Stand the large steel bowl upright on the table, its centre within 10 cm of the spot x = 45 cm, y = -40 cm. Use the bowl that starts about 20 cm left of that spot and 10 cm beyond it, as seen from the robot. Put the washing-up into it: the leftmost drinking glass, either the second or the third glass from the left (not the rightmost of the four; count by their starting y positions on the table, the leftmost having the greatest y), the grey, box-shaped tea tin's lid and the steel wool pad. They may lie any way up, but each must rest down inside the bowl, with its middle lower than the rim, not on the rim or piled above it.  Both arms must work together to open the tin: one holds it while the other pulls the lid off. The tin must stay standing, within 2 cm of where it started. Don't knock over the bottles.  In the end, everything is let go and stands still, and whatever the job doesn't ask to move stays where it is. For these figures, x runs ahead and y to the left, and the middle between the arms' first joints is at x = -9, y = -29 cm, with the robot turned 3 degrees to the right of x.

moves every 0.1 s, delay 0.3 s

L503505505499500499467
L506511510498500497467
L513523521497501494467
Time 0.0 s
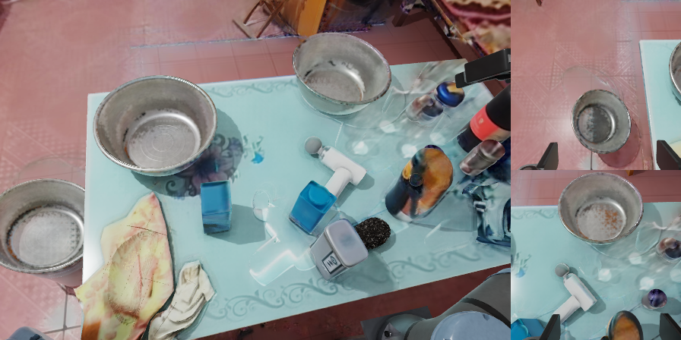C561 R595587345490588547598500520088 L376585300489587548597500522088

L519534530495502491490
L528548543493502488480
L534559552491503485495
L539567560490503483500
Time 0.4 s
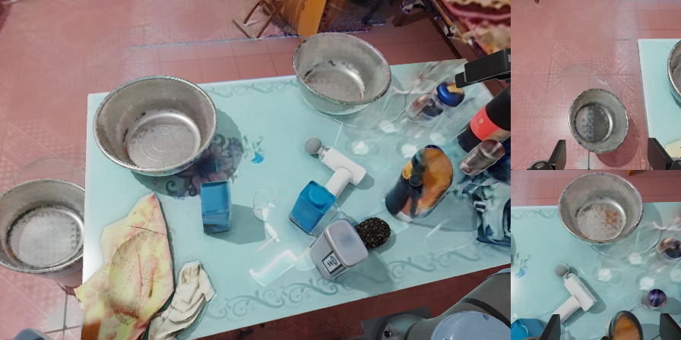C561 R595587345490588547598500520088 L377587302491588546597498522068

L543572564489503482500
L545575566488503481500
L546577567488503481500
L546577568488503481500
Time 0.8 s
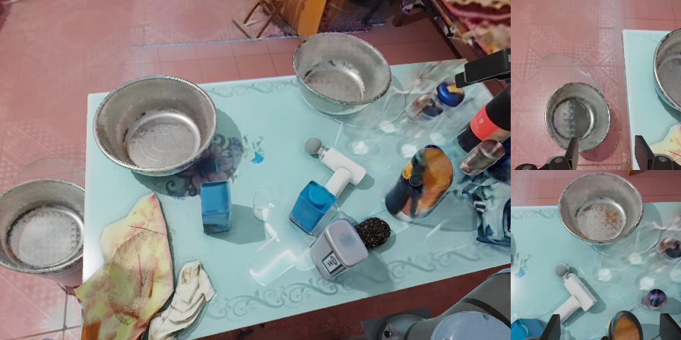C561 R595587345490588547598500520088 L384600314502591541597488520055

L546577568488503481500
L546576569489503481500
L546576569489503481500
L544573566489503481500
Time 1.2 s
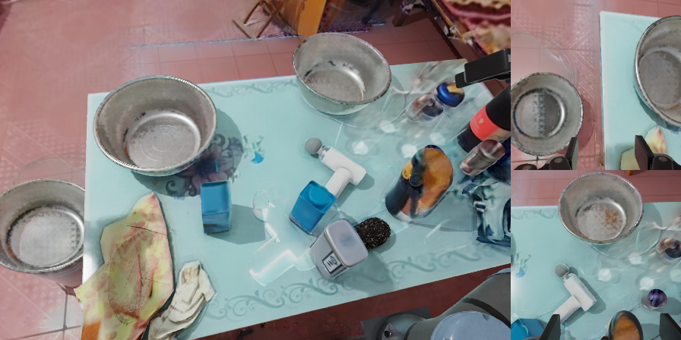C561 R595587345490588547598500520088 L395618330518593531595475520055

L542570563490503482500
L537561555491503484500
L533554548492503486500
L526542538494502489500
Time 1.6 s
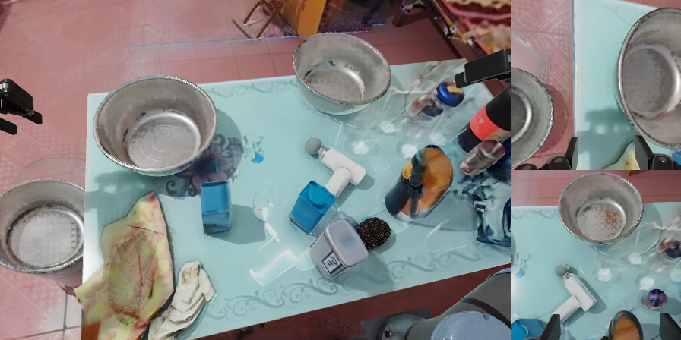C561 R595587345490588547598500520088 L405636347534592522590462521055

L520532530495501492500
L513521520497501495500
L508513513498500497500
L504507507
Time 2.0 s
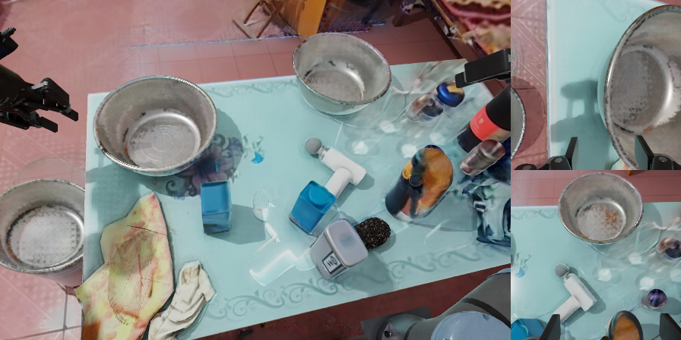C561 R595587345490588547598500520088 L413649359545588515585453521055

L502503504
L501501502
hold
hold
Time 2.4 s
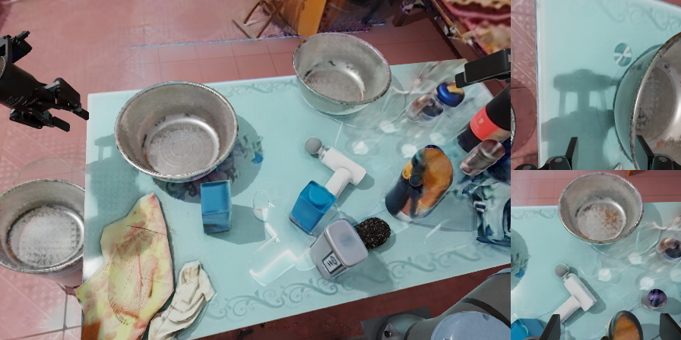C561 R595587345490588547598500520088 L416653362548587513584450522055

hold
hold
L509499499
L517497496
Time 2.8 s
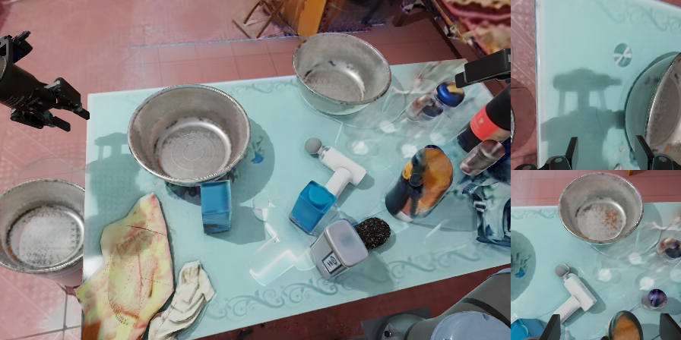C561 R595587345490588547598500520088 L416654362548587513584450523055

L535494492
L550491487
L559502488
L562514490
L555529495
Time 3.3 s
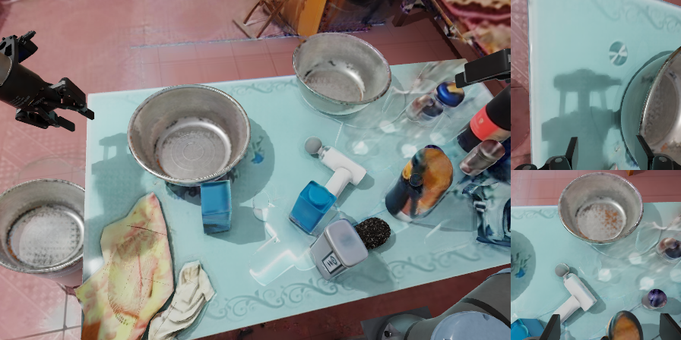C561 R595587345490588547598500520088 L420653362548587513584450523055

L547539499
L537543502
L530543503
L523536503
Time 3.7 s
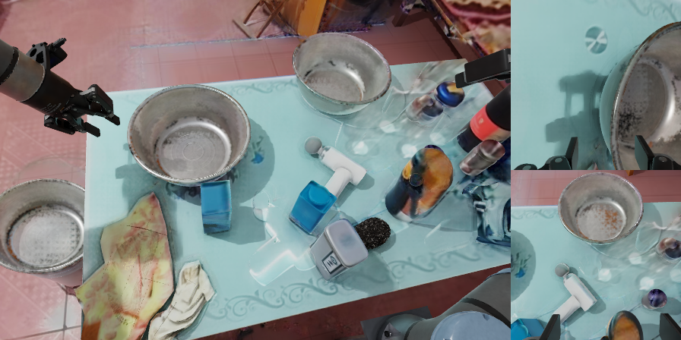C561 R595587345490588547598500520088 L434655360548587513584450522055

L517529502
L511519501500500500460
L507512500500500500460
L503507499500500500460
